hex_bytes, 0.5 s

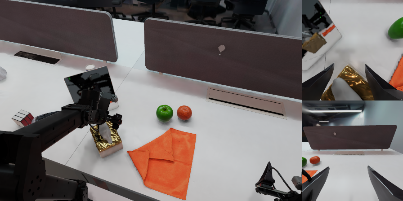R 396 517 208, 28 -3 96, 96 -1 -28, 88. L -177 619 479, 25 79 56, 92 -3 -38, 78. Camera 697, 0 73 69, 100 0 0

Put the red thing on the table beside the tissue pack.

800800800800800800000AE89DC6E27397A7958012
